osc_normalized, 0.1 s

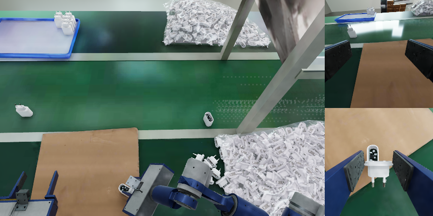R 363 132 87, 29 46 -84, 86 -52 1, 43. L 389 408 139, 93 2 -37, 1 -100 -4, 86. Camera 200 57 842, 52 -4 -85, -4 -100 3

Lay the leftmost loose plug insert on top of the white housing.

[-0.005, 0.005, 0.003, 0.000, 0.000, 0.000, 0.07, 0.000, 0.000, 0.000, 0.000, 0.000, 0.000, -1.00]
